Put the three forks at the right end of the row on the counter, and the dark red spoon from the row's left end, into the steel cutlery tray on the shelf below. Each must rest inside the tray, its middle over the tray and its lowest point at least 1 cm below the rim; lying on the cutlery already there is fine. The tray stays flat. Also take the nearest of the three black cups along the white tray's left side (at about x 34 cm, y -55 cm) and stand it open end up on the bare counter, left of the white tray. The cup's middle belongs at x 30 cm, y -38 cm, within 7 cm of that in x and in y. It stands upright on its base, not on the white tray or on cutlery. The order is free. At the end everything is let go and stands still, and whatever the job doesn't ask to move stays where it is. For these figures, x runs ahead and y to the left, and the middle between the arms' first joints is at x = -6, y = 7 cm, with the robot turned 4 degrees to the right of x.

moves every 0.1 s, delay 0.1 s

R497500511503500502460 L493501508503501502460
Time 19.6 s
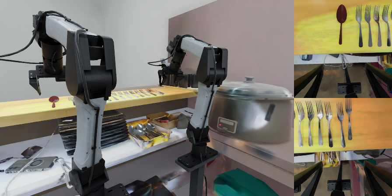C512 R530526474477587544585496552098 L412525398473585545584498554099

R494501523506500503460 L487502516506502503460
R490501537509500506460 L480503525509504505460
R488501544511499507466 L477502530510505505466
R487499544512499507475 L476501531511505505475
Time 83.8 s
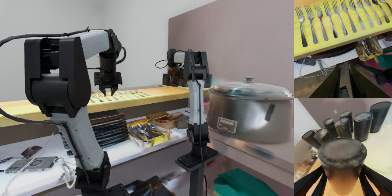C512 R556520530539551577579525444068 L459531414485579560596497528024

R478523470482507527490
R477526470481506526490
R477524469481506526490
R476521468482506526490
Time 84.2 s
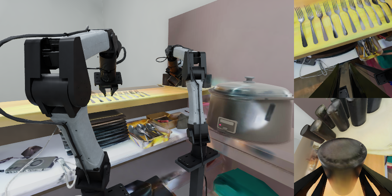C512 R550522523528568568566537435068 L459531414485579560596497528024

R476517468483506527490
R475517468483506527490
R474516468483505527490
R475516469482505527490
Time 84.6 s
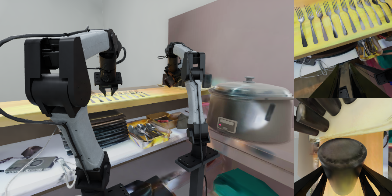C512 R543525515512581557551544426068 L459531414485579560596497528024

R476515470483505526490
R482512478486504519490
R485514480486504517490
R489514483486504516490
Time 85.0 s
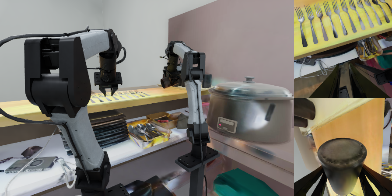C512 R535528508496589546538544419068 L459531414485579560596497528024

R491513486486504515490
R495515489486503512490
R497514492487503510490
R499514492488502509490
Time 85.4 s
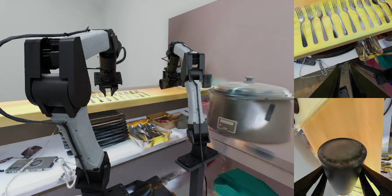C512 R532531506486592537529540413068 L459531414485579560596497528024

R500512493488502508490
R500511493488502507490
R499510493490501506490
R500509492491500505490
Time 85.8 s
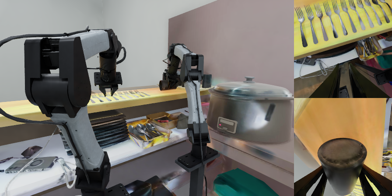C512 R532534506481593530525534409068 L459531414485579560596497528024

R501506491493500503490
R501505492494500502490
R501504494495500502490
R501503494496500501490
